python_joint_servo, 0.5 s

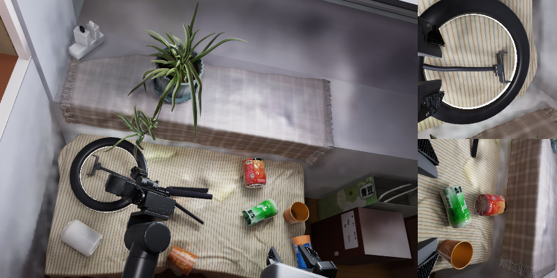R joints 57 -9 -3 -145 -6 28 2, 274 -223 173, 81 12 -57, 14 -99 0, 82. L joints 4 3 -8 -100 65 -4 66, 444 270 72, 46 35 -82, 88 -26 39, 33. Camera 113 234 1133, 44 -18 -88, 5 -97 23
right.servo_j([0.988, -0.161, -0.052, -2.530, -0.111, 0.480, 0.043])
right.gripper.move(0.082)
left.servo_j([0.066, 0.044, -0.146, -1.742, 1.141, -0.070, 1.148])
left.gripper.move(0.033)

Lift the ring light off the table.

left.servo_j([-0.042, 0.130, -0.207, -1.519, 1.250, -0.174, 1.050])
left.gripper.move(0.029)
